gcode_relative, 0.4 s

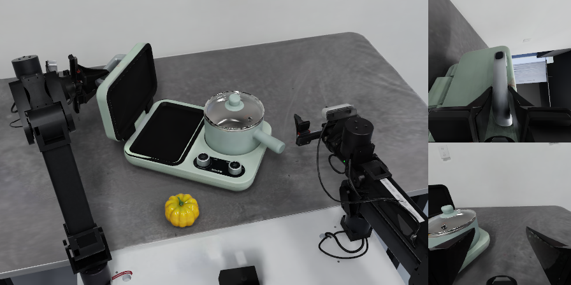R 246 -271 169, 98 16 -7, 15 -99 -7, 88. L 455 225 222, 37 -92 -8, -9 -13 99, 23. Camera -630 192 963, 71 -17 -68, -23 -97 0

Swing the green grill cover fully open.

T2 G91 G1 X1.9 Y2.4 Z-2.1 A-0.5 B0.2 C0.3 S55.0
